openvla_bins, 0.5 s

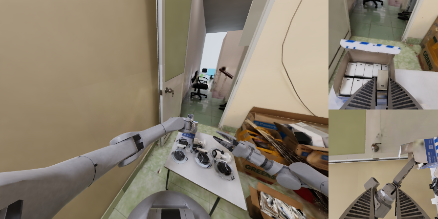R 365 177 637, -70 -44 56, -13 85 51, 43. L 258 175 828, 41 26 87, 89 8 -44, 21. Base. Camera 687, -1 -86 -50

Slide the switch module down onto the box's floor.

128 128 128 128 128 128 96 129 132 128 128 127 125 17 128 128 128
